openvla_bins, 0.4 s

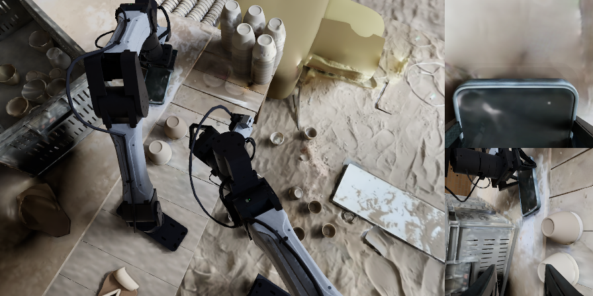R -54 -37 648, -49 -56 67, 50 45 74, 37. L -202 -261 904, 1 22 98, 99 14 -4, 78. Camera 785, 0 -33 -94

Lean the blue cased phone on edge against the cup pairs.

123 121 136 129 128 130 93 148 144 71 124 158 135 173
